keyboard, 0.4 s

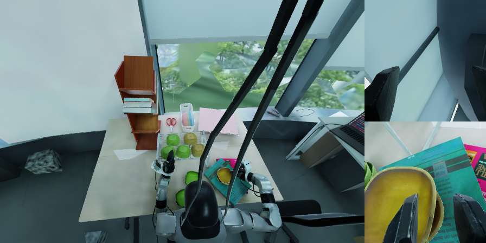R 297 903 405, -62 53 58, 78 35 51, 30. L -62 699 403, 30 -82 50, 13 -48 -87, 63. Camera 1021, -1 74 67, 100 1 0

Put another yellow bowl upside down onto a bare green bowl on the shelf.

R> a3 f6 w3 e1 x30
